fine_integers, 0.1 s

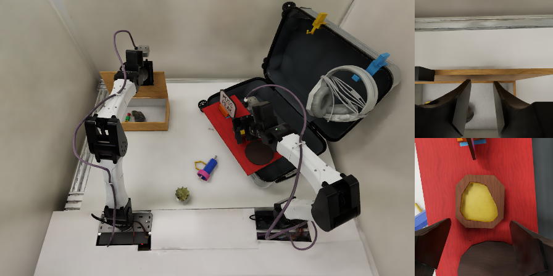R 316 -176 167, 65 25 -71, 35 -94 -1, 86. L 588 253 200, 81 0 -59, 0 -100 -1, 31. Camera -180 5 950, 52 -2 -86, -2 -100 2
31634,-17586,16693,-27444,-4847,-11170,8558,58785,25341,20044,-27915,71,-14261,3148

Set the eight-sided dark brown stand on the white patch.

30166,-15821,21573,-27066,-5358,-11272,8652,60287,25590,20662,-27907,103,-14412,3234
